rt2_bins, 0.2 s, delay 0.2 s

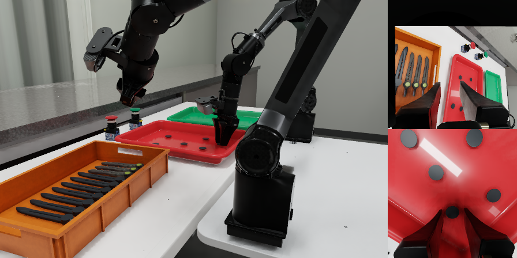R 189 -84 21, 11 10 -99, 64 -77 0, 30. L 299 202 189, 57 -43 -70, 14 -79 60, 31. Camera -89 745 293, 39 -88 -27, -91 -41 0

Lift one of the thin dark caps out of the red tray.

0 128 128 127 128 128 128 177 128 128 128 128 128 128 172
